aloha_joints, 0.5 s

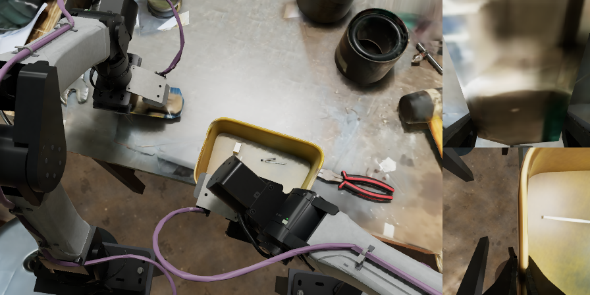R joints 59 71 37 -37 3 -22, 136 -19 74, 22 25 -94, 97 -19 17, 4. L joints -1 110 67 -47 -7 90, 332 245 26, 1 12 -99, -100 1 -1, 64. Camera 33 2 785, 27 4 -96, 13 -99 0
[-0.014, 1.914, 1.171, -0.823, -0.119, 1.573, 0.72, 1.038, 1.239, 0.649, -0.644, 0.059, -0.376, 0.05]

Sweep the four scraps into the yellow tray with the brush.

[-0.003, 1.940, 1.157, -0.785, -0.127, 1.589, 0.26, 0.844, 1.385, 0.753, -0.549, -0.048, -0.616, 0.00]
